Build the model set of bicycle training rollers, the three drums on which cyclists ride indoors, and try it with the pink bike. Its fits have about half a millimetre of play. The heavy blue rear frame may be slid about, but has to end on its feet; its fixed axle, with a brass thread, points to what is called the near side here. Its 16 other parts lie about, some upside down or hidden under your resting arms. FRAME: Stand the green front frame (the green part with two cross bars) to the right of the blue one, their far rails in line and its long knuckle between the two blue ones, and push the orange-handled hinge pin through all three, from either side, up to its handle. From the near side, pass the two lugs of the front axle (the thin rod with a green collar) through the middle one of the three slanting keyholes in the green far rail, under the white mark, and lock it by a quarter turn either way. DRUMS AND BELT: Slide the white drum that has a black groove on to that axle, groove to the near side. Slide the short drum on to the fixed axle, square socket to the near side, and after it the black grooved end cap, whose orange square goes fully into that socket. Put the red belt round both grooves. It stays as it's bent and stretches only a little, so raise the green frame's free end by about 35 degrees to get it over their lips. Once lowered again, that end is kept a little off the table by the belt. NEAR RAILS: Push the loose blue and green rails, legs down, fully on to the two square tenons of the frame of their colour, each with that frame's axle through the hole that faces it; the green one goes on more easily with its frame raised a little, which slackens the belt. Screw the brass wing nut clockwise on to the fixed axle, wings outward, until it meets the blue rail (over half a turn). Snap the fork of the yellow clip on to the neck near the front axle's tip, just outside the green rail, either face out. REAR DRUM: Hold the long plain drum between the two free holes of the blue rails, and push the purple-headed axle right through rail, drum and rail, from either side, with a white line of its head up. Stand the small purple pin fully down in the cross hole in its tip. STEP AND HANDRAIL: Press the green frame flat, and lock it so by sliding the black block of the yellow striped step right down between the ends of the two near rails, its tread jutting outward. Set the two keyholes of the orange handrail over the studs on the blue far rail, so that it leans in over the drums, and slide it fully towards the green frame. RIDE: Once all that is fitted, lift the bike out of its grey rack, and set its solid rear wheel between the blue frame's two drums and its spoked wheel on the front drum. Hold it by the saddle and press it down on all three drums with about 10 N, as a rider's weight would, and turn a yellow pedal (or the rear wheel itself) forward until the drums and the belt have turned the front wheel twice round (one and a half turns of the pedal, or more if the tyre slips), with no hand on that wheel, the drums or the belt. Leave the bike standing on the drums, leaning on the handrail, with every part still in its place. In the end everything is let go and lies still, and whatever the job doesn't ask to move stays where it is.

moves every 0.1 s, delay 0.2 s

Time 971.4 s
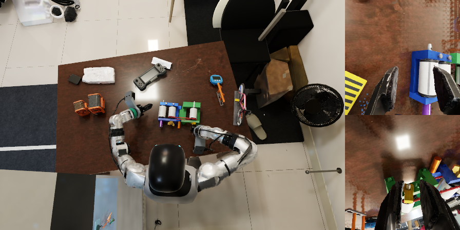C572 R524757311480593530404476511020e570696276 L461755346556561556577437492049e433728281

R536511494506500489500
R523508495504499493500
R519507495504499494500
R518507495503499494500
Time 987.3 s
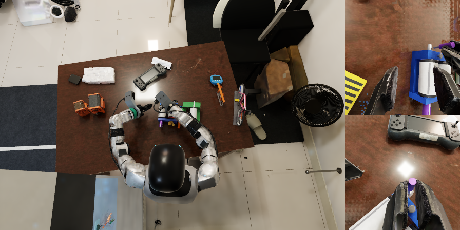C572 R478752356448554567574489566009e532721292 L461755346556561556577437492049e433728281

R500502499
R500502500
R500502500
hold
hold
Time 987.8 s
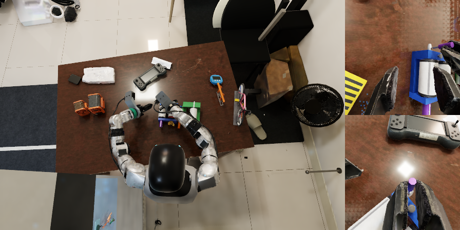C572 R478753356449554567574489566009e532721292 L461755346556561556577437492049e433728281

hold
hold
hold
hold
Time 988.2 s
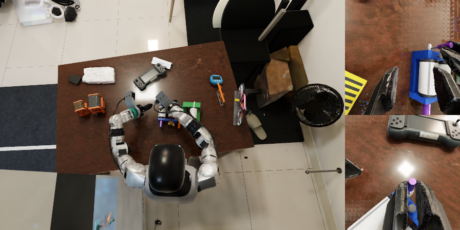C572 R478753356448554566574489567009e532721292 L461755346556561556577437492049e433728281

R500501499
R500502499
R500502499
R500503500
R500504500
R501504499
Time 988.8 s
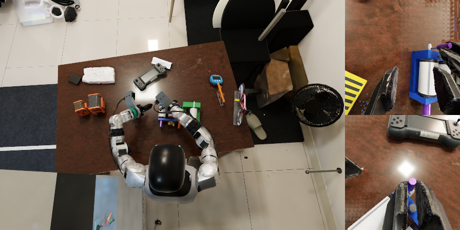C572 R478754356448554566574489567009e532721292 L461755346556561556577437492049e433728281

R501505499
R501506499
R502507499
R503508499
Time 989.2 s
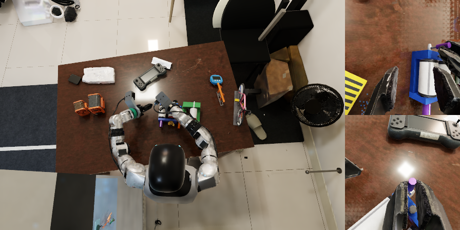C572 R478754356448553567574489567009e531722292 L461755346556561556577437492049e433728281

R504509499
R504509499
R505508500
R505506500
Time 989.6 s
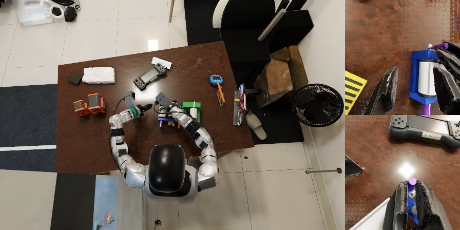C572 R477755356447553566573489567009e531722292 L461755346556561556577437492049e433728281

R505506500
R505505500
R505505500
R505505500
R505505500
R505505500
R505505500
R505504500
R504504501
R504504501
R505504501
R504503501
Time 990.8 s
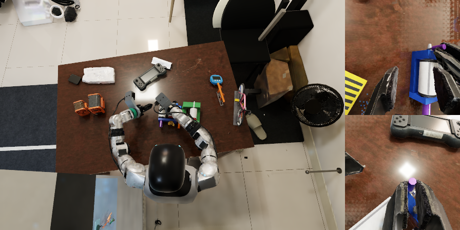C572 R477756355447553566573490567009e531723291 L461755346556561556577437492049e433728281

R504503501
R505503501
R505503501
R504503501
R504502501
R504502502
R504502501
R503500502
R502497502
R502494502
R501491502
R500489502
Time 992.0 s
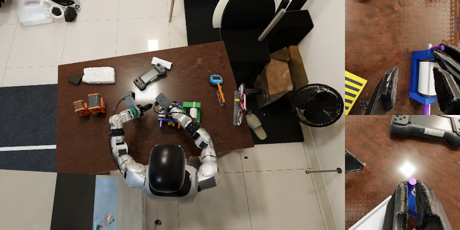C572 R477756355448554566573489567009e531722291 L461755346556561556577437492049e433728281

R500487503
R499486504
R499486504
R500489503
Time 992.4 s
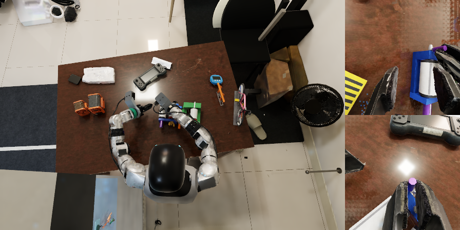C572 R478755355449556565573488567009e531722292 L461755346556561556577437492049e433728281

R499492503
R498494502
R498496502
R498496502
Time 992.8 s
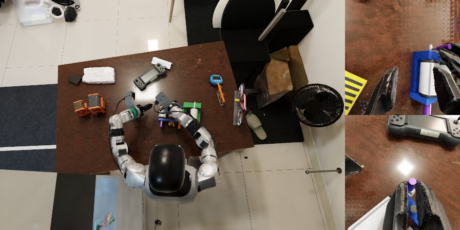C572 R478754355449555566574488567009e532721292 L461755346556561556577437492049e433728281

R498497501
R498498501
R498498500
R498498500
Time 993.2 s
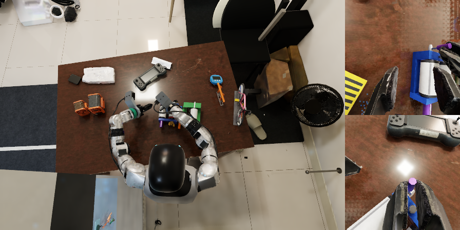C572 R478754356449555566574488566009e532721292 L461755346556561556577437492049e433728281

R497497500
R498498500
R498498500
R497497500
R497497500
R497498500
R498498500
R498497500
R497497499
R497497499
R498497500
R498497500
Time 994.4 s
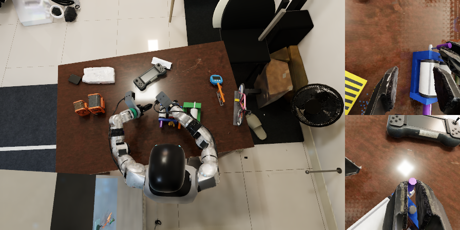C572 R478754356449555566574488566009e532721292 L461755346556561556577437492049e433728281

R498498500
R498497500
R498495500
R498492500
R497493500
R497493500
R496492501
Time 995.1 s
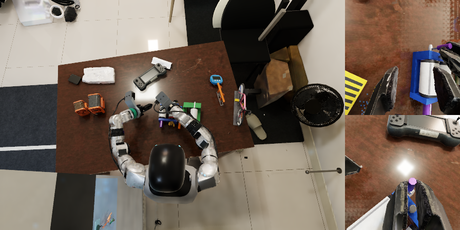C572 R479754356450556566574488566009e532721292 L461755346556561556577437492049e433728281

R495492501501499503492
R496493501501499503492
R496493501501499503493
R496492501501499503492
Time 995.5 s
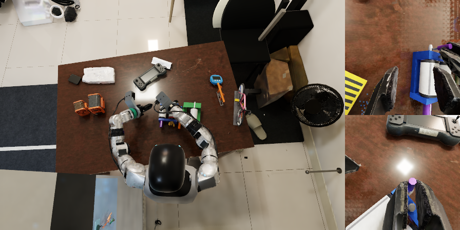C572 R479754356450556566574487566009e532721292 L461755346556561556577437492049e433728281

R495493501501499503492
R495493501
R495493501
R495493500
R495493500
R495494500
R496495500
R496495500
R496495500
R496495500
R496495500
R496495500
R496495500
R496495500
R496496500
R497496500
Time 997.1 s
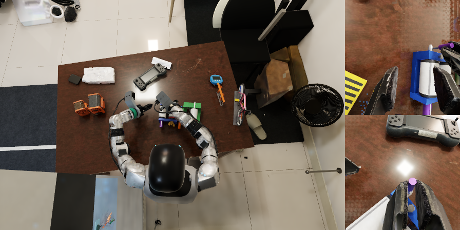C572 R479753356449555566574488566009e532721292 L461755346556561556577437492049e433728281

R498497500
R498498500
R499498500
R499498500
R498498500
R499498501
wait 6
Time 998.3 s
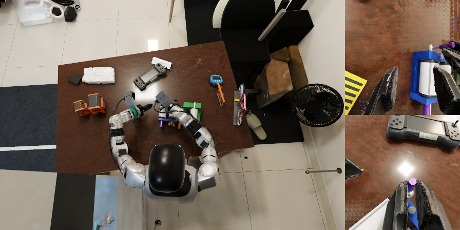C572 R478752356448554566574489567009e532721292 L461755346556561556577437492049e433728281

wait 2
R501500499
R501501499500500501493
R502501499500500502493
R504502499500501503493
R504503498
R503503498500501503493
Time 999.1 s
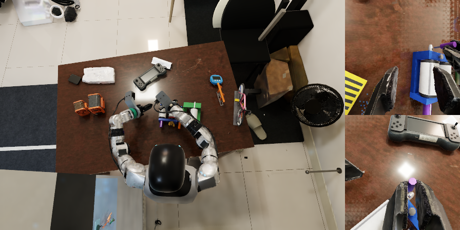C572 R478752356447553567574489567009e532721292 L461755346556561556577437492049e433728281

R504503499
R505503499500501502493
R504503499
R503503499
